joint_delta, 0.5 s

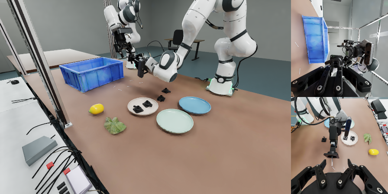R joints 71 10 -33 -115 39 134 -77, 457 -54 281, 0 47 -88, 100 3 2, 83. L joints -21 28 -11 -125 -119 99 67, 437 -7 267, -1 -99 17, 0 17 99, 18. Camera 1082 696 479, -64 -59 -49, -67 74 0

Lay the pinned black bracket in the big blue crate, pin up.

R451454518420869501160499 L522549492520473389525482
